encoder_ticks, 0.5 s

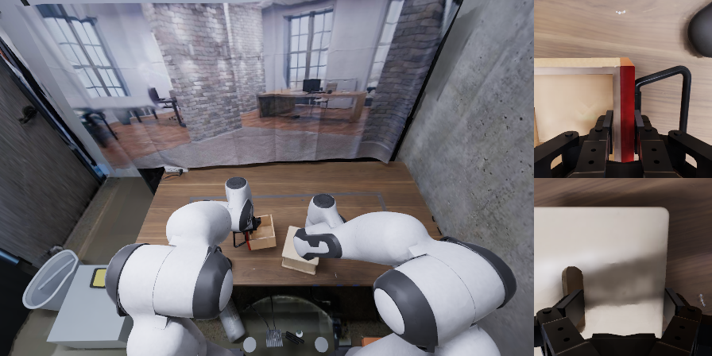R joints 19 -1 -1 -150 0 149 -11, 411 -117 115, 0 0 -100, -28 -96 0, 66. L joints -20 3 10 -140 -3 143 120, 476 158 137, 0 -3 -100, -12 99 -3, 15. Camera -57 46 1089, 66 2 -75, -1 -100 -3
2263,2035,2036,337,2052,3748,1920,66,1817,2087,2158,456,2010,3678,3413,15

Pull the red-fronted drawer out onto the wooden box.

2254,2030,2035,365,2051,3713,1678,24,1837,1986,2167,435,2066,3600,3095,0
